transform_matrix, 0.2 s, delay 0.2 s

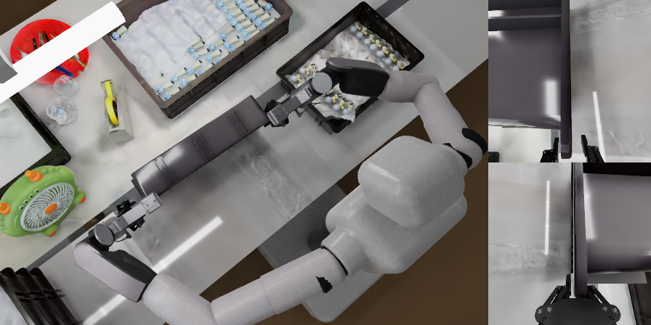R 427 24 179, 24 59 -77, 96 -5 26, 12. L 451 507 175, 26 -37 -89, -95 4 -30, 39. Camera 105 368 1387, 21 -16 -96, -62 -78 0
right matrix: -0.113 0.964 0.239 0.427 0.803 -0.053 0.594 0.024 0.586 0.259 -0.768 0.179; gripper: 0.012
left matrix: -0.147 -0.954 0.263 0.451 -0.929 0.042 -0.368 0.507 0.340 -0.298 -0.892 0.175; gripper: 0.039

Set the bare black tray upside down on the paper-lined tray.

right matrix: -0.114 0.964 0.240 0.427 0.803 -0.053 0.594 0.024 0.585 0.260 -0.768 0.179; gripper: 0.000
left matrix: -0.145 -0.962 0.231 0.453 -0.928 0.051 -0.368 0.498 0.342 -0.268 -0.901 0.174; gripper: 0.040
